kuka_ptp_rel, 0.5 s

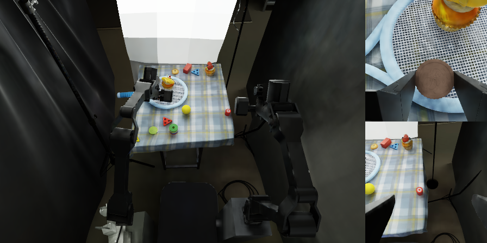R joints -1 70 74 -44 -1 1, 352 -254 284, 76 1 -65, -2 -100 -3, 86. L joints -10 134 110 -32 1 0, 574 151 56, 54 -11 -84, -18 -98 1, 38. Camera -132 23 927, 53 0 -85, -1 -100 0

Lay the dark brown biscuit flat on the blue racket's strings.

R: GRIP(86.0)
L: PTP_REL {A1 0.13, A2 8.08, A3 11.57, A4 -3.52, A5 -0.01, A6 -0.04}
L: GRIP(27.5)
